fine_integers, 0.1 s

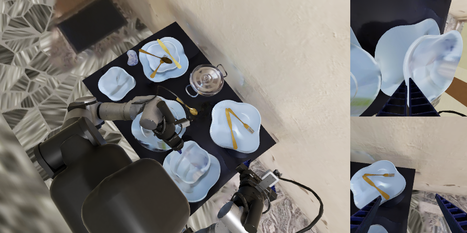R 433 -217 218, 80 14 -59, 14 -99 -4, 103. L 238 42 91, 6 -60 -80, 10 -79 60, 6. Camera 164 -13 1098, 15 19 -97, 78 -62 0
43336,-21723,21801,-27101,-1688,-13761,10340,23834,4247,9055,24881,1518,362,553

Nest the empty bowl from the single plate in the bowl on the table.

43336,-21724,21802,-27101,-1688,-13761,10340,23589,7527,10152,24843,3081,776,0
